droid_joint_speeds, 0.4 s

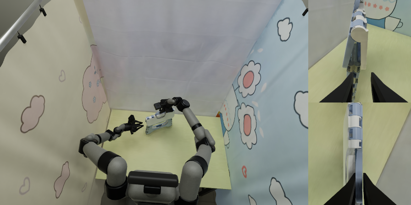R joints -45 22 -35 -78 -16 1 -84, 545 -23 292, -9 46 -89, 89 43 14, 9. L joints -51 44 -92 -68 72 -37 -39, 466 112 218, 38 -89 -25, -90 -42 13, 24. Camera -124 6 1408, 56 2 -83, 7 -100 3

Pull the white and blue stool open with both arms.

[-0.02, -0.02, -0.01, 0.01, -0.02, 0.00, -0.02, 1.00, -0.03, -0.10, 0.00, 0.00, -0.01, 0.05, 0.08, 0.73]
